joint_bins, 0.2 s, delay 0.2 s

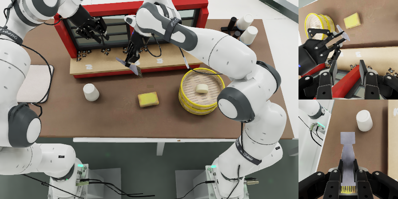R joints 19 17 20 -89 30 101 -64, 421 85 250, -39 45 -80, 92 19 -34, 20. L joints -4 -10 -9 -104 -35 91 -1, 465 180 364, -12 -53 -84, 7 84 -54, 43. Camera -175 -22 1135, 42 1 -91, 0 -100 -1

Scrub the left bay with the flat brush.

124 116 125 114 145 135 155 1 124 126 124 115 125 142 129 115
